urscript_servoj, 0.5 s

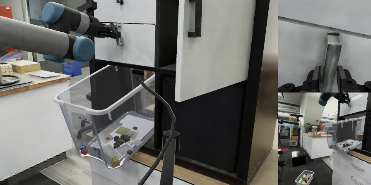R joints -188 -76 92 -179 -90 -17, 759 26 475, 94 -14 -30, -5 -96 28, 18. Camera -113 -741 570, 77 57 -28, 59 -80 0
servoj([-3.2821, -1.3183, 1.6014, -3.1163, -1.5793, -0.2948])
rq_move(200)

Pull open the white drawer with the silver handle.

servoj([-3.2917, -1.3913, 1.6873, -3.1263, -1.5733, -0.3018])
rq_move(254)
